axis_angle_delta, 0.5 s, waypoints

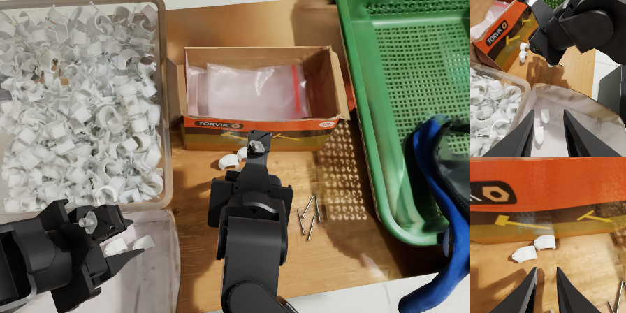R 545 -44 39, 65 -14 -75, -18 -98 3, 21. L 456 116 136, 24 -71 -67, -95 -32 0, 32. Camera 373 56 709, 29 -12 -95, -10 -99 9

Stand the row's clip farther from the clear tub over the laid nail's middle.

right position: 1.7 -0.7 -2.2; rotation: 0.45 -0.31 0.84 1.7; gripper: 2.3
left position: 0.0 0.0 0.0; gripper: 3.3
